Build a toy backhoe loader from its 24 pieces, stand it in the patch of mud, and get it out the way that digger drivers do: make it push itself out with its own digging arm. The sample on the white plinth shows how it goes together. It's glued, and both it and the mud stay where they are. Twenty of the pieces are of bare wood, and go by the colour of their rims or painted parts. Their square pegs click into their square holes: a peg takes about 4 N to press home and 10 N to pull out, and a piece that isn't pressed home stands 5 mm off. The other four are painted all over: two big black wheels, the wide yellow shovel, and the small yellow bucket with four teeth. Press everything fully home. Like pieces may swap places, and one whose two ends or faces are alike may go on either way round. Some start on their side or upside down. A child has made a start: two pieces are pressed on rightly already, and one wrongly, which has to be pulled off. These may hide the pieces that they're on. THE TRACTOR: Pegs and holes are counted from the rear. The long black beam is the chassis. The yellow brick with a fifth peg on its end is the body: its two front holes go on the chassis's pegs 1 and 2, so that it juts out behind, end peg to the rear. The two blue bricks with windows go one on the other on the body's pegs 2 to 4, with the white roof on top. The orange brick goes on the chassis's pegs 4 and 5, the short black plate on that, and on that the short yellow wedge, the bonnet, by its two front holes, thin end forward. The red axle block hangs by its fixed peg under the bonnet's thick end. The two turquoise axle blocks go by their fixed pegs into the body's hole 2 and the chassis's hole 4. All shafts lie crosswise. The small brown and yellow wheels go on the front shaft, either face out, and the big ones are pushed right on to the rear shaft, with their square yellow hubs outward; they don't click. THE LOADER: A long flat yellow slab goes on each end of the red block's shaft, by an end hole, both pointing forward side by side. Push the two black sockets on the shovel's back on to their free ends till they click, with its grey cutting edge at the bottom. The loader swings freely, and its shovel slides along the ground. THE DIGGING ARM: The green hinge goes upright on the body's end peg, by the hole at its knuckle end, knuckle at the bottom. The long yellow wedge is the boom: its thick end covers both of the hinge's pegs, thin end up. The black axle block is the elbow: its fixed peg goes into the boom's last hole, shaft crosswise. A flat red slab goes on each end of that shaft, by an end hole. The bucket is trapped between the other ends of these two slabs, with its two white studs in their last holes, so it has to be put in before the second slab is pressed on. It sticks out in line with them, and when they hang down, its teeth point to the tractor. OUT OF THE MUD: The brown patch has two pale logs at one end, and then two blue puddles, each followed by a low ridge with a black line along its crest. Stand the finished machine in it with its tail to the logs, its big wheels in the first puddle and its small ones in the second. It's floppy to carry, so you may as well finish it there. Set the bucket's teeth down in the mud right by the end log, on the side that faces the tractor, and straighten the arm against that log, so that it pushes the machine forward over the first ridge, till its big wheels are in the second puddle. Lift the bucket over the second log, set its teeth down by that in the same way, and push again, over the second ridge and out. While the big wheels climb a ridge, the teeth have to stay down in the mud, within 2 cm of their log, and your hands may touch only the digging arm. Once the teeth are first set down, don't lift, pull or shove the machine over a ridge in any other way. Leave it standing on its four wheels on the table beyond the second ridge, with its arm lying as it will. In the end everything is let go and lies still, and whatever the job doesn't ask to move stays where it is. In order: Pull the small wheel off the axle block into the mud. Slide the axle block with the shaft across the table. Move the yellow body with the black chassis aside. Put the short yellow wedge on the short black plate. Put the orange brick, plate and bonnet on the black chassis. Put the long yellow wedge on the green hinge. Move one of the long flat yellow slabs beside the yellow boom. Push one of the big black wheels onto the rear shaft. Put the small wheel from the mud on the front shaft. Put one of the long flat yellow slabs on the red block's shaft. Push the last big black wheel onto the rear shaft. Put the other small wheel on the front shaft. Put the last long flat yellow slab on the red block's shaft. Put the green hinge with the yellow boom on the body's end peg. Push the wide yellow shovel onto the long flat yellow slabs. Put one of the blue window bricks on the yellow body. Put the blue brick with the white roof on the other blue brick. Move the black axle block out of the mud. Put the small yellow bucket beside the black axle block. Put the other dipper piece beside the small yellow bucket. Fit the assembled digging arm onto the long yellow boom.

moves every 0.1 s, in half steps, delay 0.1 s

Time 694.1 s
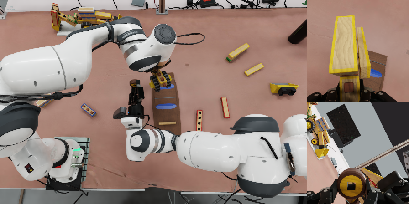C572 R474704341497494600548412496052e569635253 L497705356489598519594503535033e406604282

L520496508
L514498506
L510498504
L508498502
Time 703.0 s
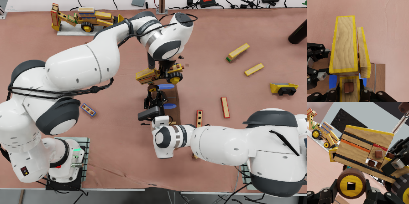C572 R494726342484506599580442516052e575626255 L504713353478597491490506599032e424618290

R496500500
hold
hold
hold
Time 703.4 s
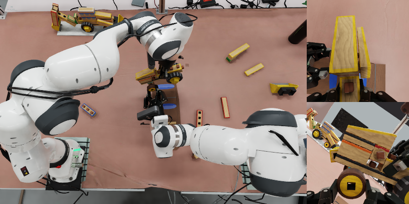C572 R493726343484506599579441516052e574627255 L504713353478597491490506599032e423617290

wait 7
R502498496
R502498494
R502496490
R502494488
R504496492
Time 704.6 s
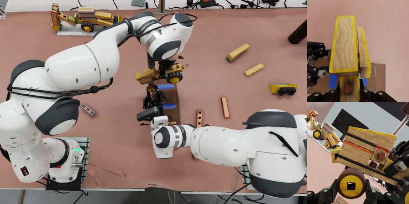C572 R492726342483505598579441517052e574627254 L504713353478597491490506599032e423617290

R506496496
R506496500
R508496502
R508496504
R506496504
R506496504
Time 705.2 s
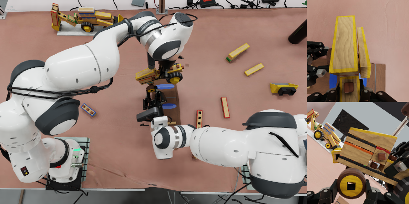C572 R492725341483505598579441517052e574627254 L504713353478597491490506599032e423617290

R506498502
R506498502
R504498500
R504498500
R504498500
R504498500
R504498500
R504498500
R504498500
R504498500
R504498500
R504498500
R504500500
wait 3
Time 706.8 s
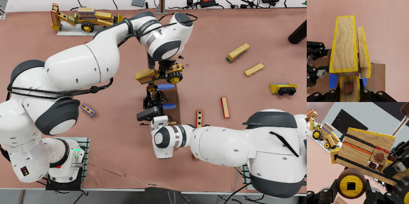C572 R493725342484505599579441516052e574627254 L504713353478597491490506599032e423617290

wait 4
R504500500
R504500502
R504500502
R502500504
R502500504
hold
R500502504
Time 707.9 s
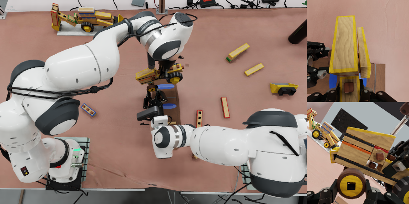C572 R493725342484505599580441516052e575626255 L504713353478597491490506599032e423617290

hold
R498502504
R498502504
R498502506
R498502506
R496502506
R496502506
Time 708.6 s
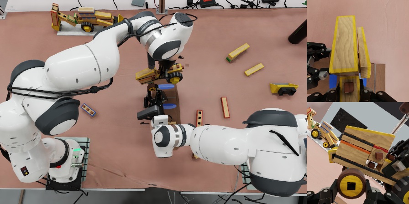C572 R494725343485505599580441515051e574626255 L504713353478597492490506599032e423617290

R494502506
R494502506
R494502508
R494502510
R494502510
R494502510
R492502508
R492502508
R492502508
R492502508
R492502508
R494502506 L500502496
R494502504 L502502494
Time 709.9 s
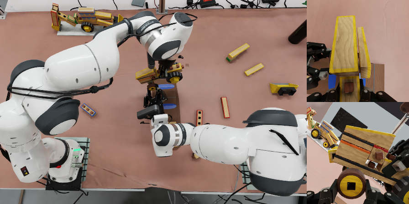C572 R493725344485506599580442516051e574626255 L503713354478597492490506599032e423617290

R496502504 L502502494
R498502502 L504500494
R498500502 L504500494
L504500494
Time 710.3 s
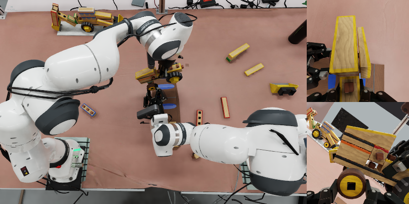C572 R493725344484506599579441517051e574626255 L503713354478597492490506599032e423617290

L504500494
L504500494
L504500494
L504500494
R500500500 L504500494
R500500498 L504500494
R500500494 L504500494
R502500492 L504500494
R502500490 L504500494
R502500486 L504500494
R500500486 L504500494
R498502486 L502500494
R498500486 L502500496
R498500488
R498498490
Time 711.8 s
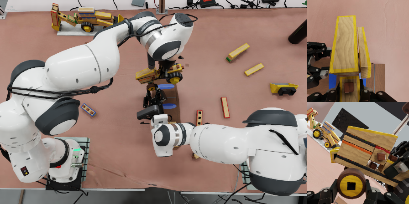C572 R493726344484506598579441517051e574627255 L504713353478597492490506599032e424617290

R498498490 L498498506
R498498492 L498498508
R498498494 L498498508
R498498494 L498498508
R498498496 L498498506
L498498506
R498498498 L500498504
hold
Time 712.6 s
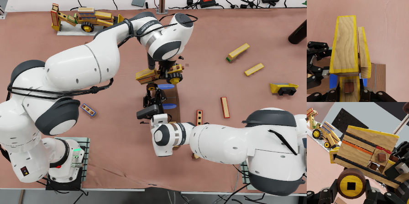C572 R492726344484506598579441517051e574627255 L504713353478597491490506599032e424617290

R500500498
R500500498
R500500498
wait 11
R500500504 L502502494
R500500510 L502502488496500500490
R500500516500502500490 L504502482
R500500522 L504502478
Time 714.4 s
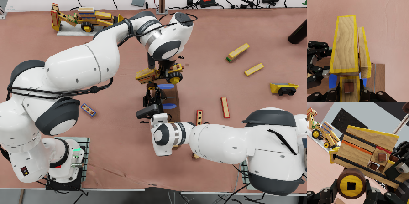C572 R492725345484505599579441516051e574627256 L504713353478597492489506599032e424617290

R502498528 L504502472494500500490
R502498532502504500490 L506502468494500500490
R502498532 L504502466492498500490
R502496536 L506502460492498500490
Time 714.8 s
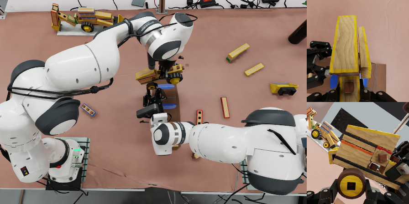C572 R492726346484505599579441516051e574627256 L504713352478597491489507599032e424617290

R504496536 L506502460492498500490e504496484
R504496534 L506500460492498500490e502496484
R504496534 L506500460492500500490
R504496534 L506500458492500500490
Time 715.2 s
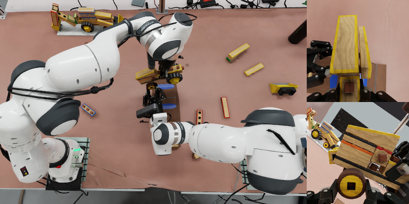C572 R492726346484505599579441516051e574628256 L504713353478597490488507599032e424618290

R504498528 L506500468494502500490
R504498524 L504500476
R502498520 L504500478496502500490
R502500516500502500490 L502500484
R502500512 L502500490498502500490
R500500508 L502500496500504500490
R500500506 L500500500
R500502504500500500490 L500500502
R500502504
R500502504 Le506500488
R500502504 Le506500488
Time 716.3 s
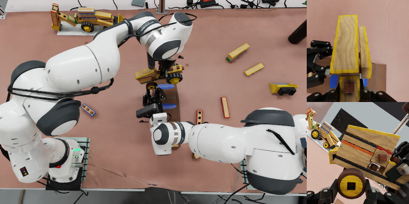C572 R492726346484505599579441516051e573628256 L504713353479597490489507599032e424618290

R500502504
R500500504
R500500504
R500500504
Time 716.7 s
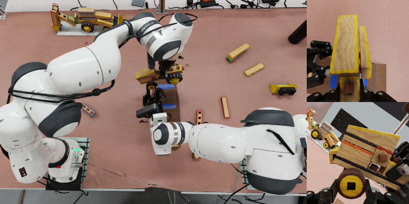C572 R492726346484505599579441516051e573628256 L504713353478597491489507599032e425618288

R500500504
hold
hold
hold
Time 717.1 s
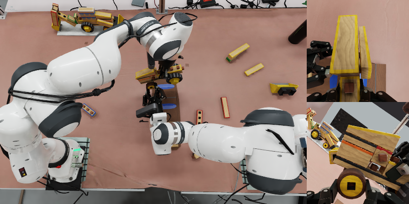C572 R492726346484505599580441515051e573628256 L504713353478597491490507599032e425618288

hold
R500502498498500500514
R502502496498500500512
R500502496498500500512
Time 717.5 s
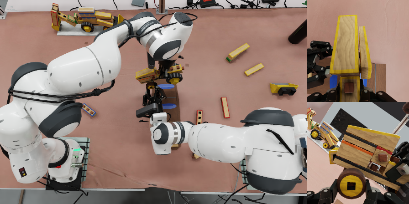C572 R492726346484505599580441515054e573628256 L504713353478597491490507599032e425618288

R500500496498500500507
R502500484 L496500506
R502498474 L492500510
R504496454 L492500510
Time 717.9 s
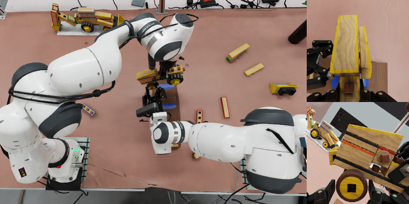C572 R492726347485505599580441515064e573628256 L505713352479597491491508599032e425618288

R509494434 L494500508
R513492420 L496500506
R523488416 L498500504
R541492436496506504500 L486496506
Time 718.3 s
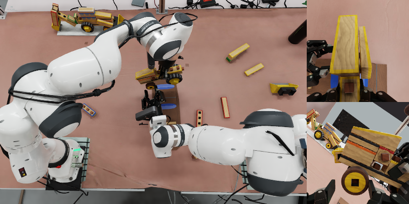C572 R491727342483505598579441517064e573628255 L503713352478597490490508599032e425618288

R558492461494512506500 L472492506
R588492489488520512500 L444486503e462462476
R608492505482526516500 L418478501e444446467
R596490505484522514500 L422478493
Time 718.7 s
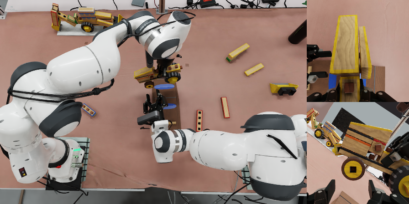C572 R495728338486507599581444516064e574627253 L500713355477597490489508599032e424617288

R600490507482522516490 L418474483
R606496507478524518490 L416474479
R616502509476526520491 L410476479504504496490
R622504511474528522500 L414478483504504496490
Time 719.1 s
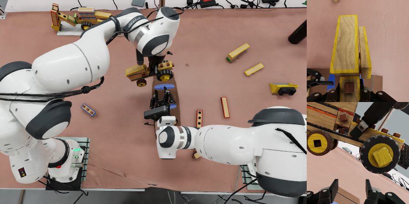C572 R504728342493511599586450512053e577623255 L492711356477597489488508599032e419613286

R624504511472528522500 L420480483504504498490
R624504509472528522500 L428482483504506498490
R624504507472528522500 L442486485506506498490
R624504505474528522500 L452490488506506498490
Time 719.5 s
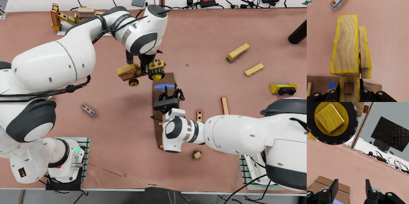C572 R518731347503521598591460506053e582618259 L481708355478597489487509599032e412607284

R622504503474528522500 L460492488504506498490
R622504503474528522500 L466492490504506498490
R620504501472528524500 L470494492504506498490
R618504501472528524500 L474492492506506498490
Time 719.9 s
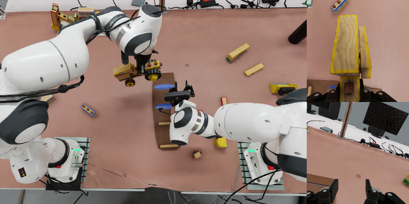C572 R535733353513533593595470498053e590612265 L477707355478597489487509599032e408605282

R618504501472528524500 L478494492506506498490
R618504499474530524500 L482494492506506498490
R616506497474530524500 L484494492504506498490
R612506495474528524500 L484494492504506498490
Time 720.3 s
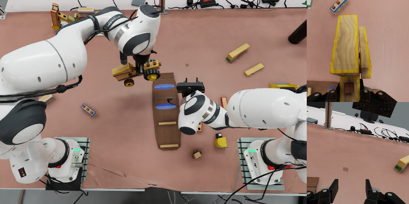C572 R550735359520545587597479488053e598607269 L475707355478597489488509599032e407604282

R610506495474528524500 L484494492504506498490
R608506495474528524500 L486494490504504500490
R608504495474528524500 L488496490
R604506495476528524500 L494498492
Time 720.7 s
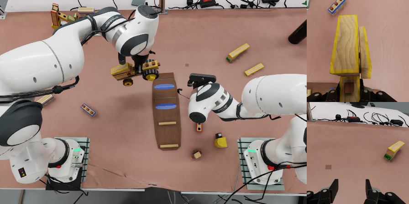C572 R565737364526556578597487478053e606603273 L474706354478597491490507599032e406603281

R602506495476528524500
R598506495476526524500
R596506495476526524500 L504504504
R594504495474524524500 L504502504
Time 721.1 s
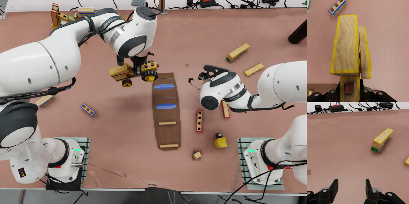C572 R579739368529566570594494467053e614601277 L473706353479597491491507599032e404602280

R592504495474524524500 L504502504
R592504495474522524500 L504502504
R588504495474524524500 L504502504
R586506495474524524500 L504502504
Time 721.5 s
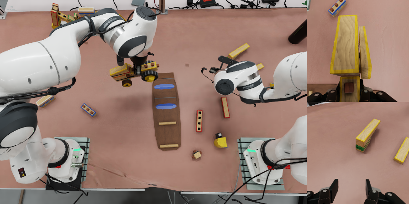C572 R596741373529577557589500454053e622600280 L473706353479597491491507599032e404602280

R582506497476524522500 L504502504
R580506497476522524500 L504502504
R578508499476522524500 L504502504
R576510501476522524500 L504502504
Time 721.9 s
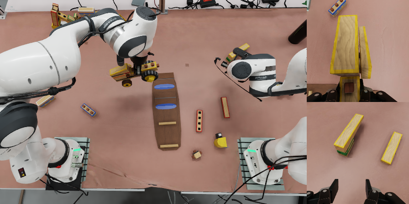C572 R611743377528585545582503443053e627600282 L473706353479597491490507599032e404603280

R576512503476522524500 L504502504
R576516505476522522500 L502502504
R576520507478522522500
R574524511478520522500
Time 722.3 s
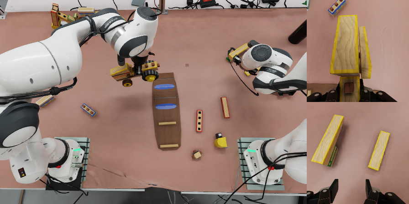C572 R623743380523591533575505434053e630600284 L474706354478597492490506599032e405603280

R572524513478520520500
R570524517480520520500
R570522521480520520500
R570522521478520520500
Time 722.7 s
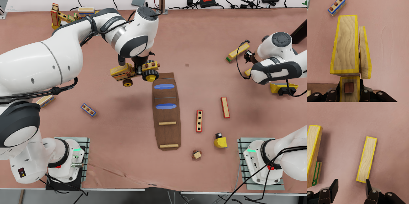C572 R639746384515597521564506424053e631601289 L474707354478597492490506599032e405603281

R562520521476520518500
R550516518478516518500
R522512512484510514500
R508512510486508514500
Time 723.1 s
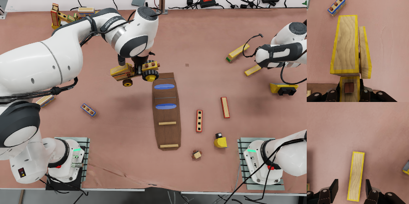C572 R653748387510599510555503417053e632604295 L474707354478597492490506599032e405603281

R500512506488508514500
R498510504488506514500
R498510504490506514500
R490508502492504512500
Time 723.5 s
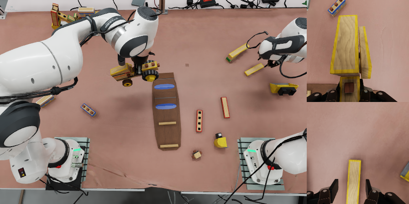C572 R658749389507600506551501414053e633606299 L474707354478597492490506599032e405603281

R484506502492502512500
R482506500492502512500
R482506500492502514500
R482504500494502512500
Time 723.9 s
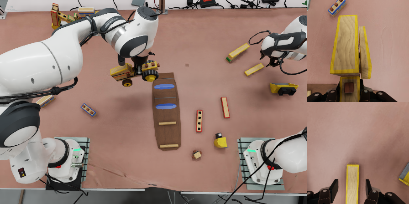C572 R661749390506600503549500413053e633607301 L474707354478597491490506599032e405603281

R482504500494502512500
R480504500494502512500
R476504500494500512500
R472504500496498512500
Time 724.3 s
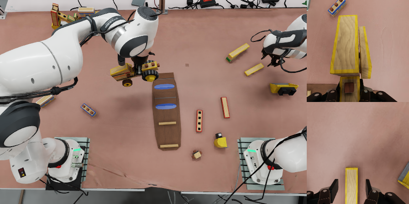C572 R663750391505600502547499412053e634608303 L474707354478597491490506599032e405603281

R470504498496498510500
R468504496496498510500
R466502496496498510500
R466502496496498510500
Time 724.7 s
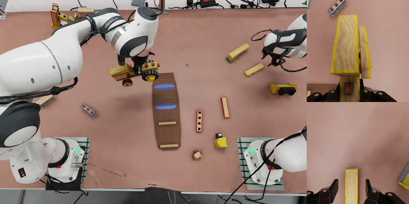C572 R664750391504600501547499412053e634609303 L474707354478597491490506599032e405603281

R472500498498498508500
R484500498
R494500498
hold
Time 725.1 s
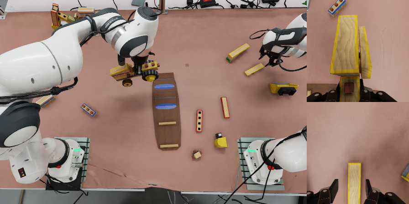C572 R660750391500600500548500412053e633609303 L474707354478597491490506599032e405603281

hold
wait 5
R498506498
R498514498
R498530496
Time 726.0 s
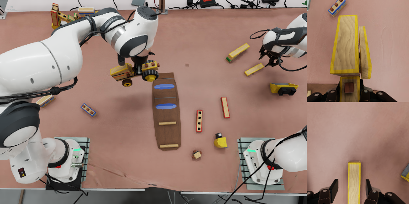C572 R660750390500600500548500412053e633609304 L474706354478597491490506599032e405603280

R498546494
R502556496
R504558498
R506552500
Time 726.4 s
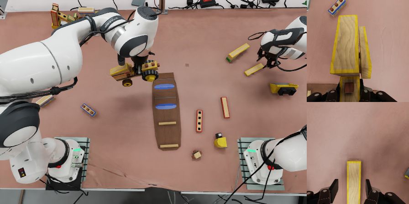C572 R658755390498600499548500412053e633610306 L474706354478597491490506599032e405603280

R506542502
R508532504
R508526506
R508520508
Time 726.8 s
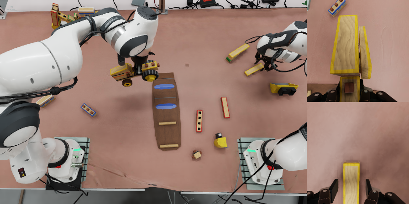C572 R658761389499600499548499412053e632613309 L474706354478597491490506599032e405603280

R506518508
R506520508
R506518508
R508516508
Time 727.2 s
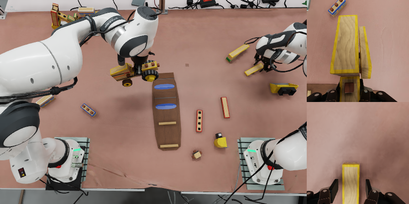C572 R658763388499600499548500412053e632614311 L473706354478597491490506599032e405603280

R508512508
R508510510
R506508510
R506506508
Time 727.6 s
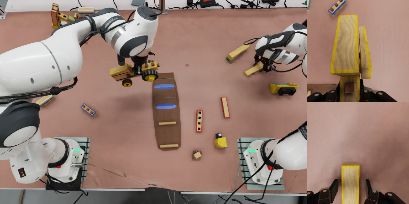C572 R658764389499600499548499412053e632615312 L473706354478597491490506599032e405603280

R506506508
R508506508
R506506506
R504504502
hold
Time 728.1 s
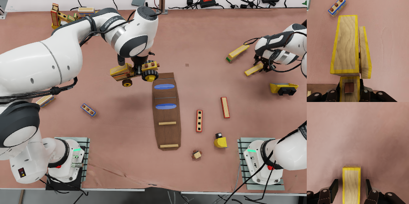C572 R659765389500600500548500412053e632615312 L473706354478597491490506599032e405603280

hold
hold
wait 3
R498496500
R498496500500500500460
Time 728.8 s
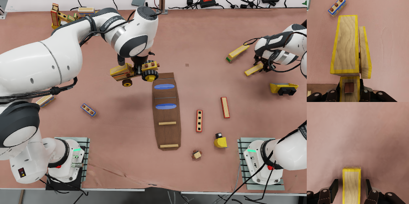C572 R659765390500600500548500412053e632616312 L473706354478597491490506599032e405603280

R498496500500500500460
R498498500500500500460
R498498498500500500464
R498498498500500500469
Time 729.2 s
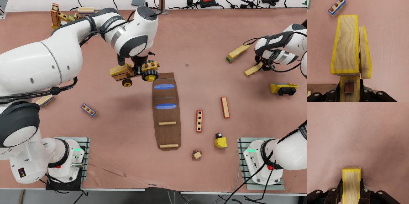C572 R659765390500600500548500412031e632616312 L473706354478597491490506599032e405603280

R498498498500500500469
R498498498500500500469
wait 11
L502500500500506498490
L502500500500512498490
L504500500500522500490
